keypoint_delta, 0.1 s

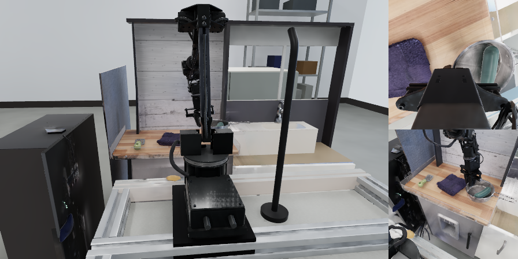R 26 231 802, 17 98 -8, 94 -19 -29, 5. Camera 301, 0 30 95, 100 -1 0

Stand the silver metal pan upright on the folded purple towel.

R450490521500500500486502495
